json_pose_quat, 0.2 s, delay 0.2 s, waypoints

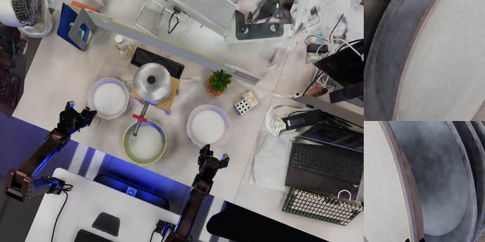R 441 -307 109, 67 17 -72, -71 -16 -69, 3. L 401 245 63, 64 -26 -72, 67 -27 70, 3. Camera 426 -190 1514, 6 2 -100, 36 -93 0
{"right": {"position": [0.441, -0.307, 0.109], "rotation": [0.295, -0.728, 0.576, -0.226], "gripper": 0.003}, "left": {"position": [0.401, 0.245, 0.063], "rotation": [0.312, 0.768, 0.518, 0.209], "gripper": 0.003}}

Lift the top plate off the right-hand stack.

{"right": {"position": [0.441, -0.306, 0.110], "rotation": [0.299, -0.729, 0.573, -0.228], "gripper": 0.000}, "left": {"position": [0.401, 0.246, 0.051], "rotation": [0.314, 0.767, 0.519, 0.209], "gripper": 0.000}}
